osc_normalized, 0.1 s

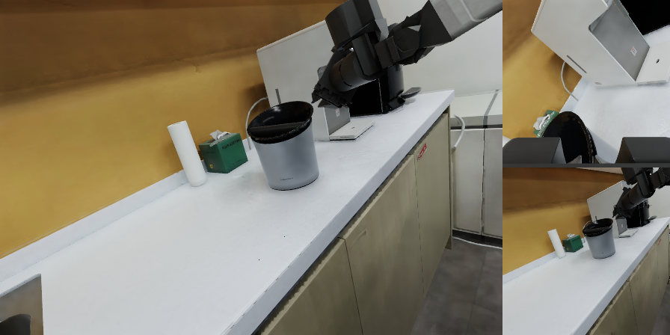R 545 -45 192, 79 -59 -17, -52 -49 -70, 15. Camera 204 451 279, 76 -57 -32, -65 -71 -28

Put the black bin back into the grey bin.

[-0.023, 0.018, 0.013, 0.000, 0.000, 0.000, 0.62]
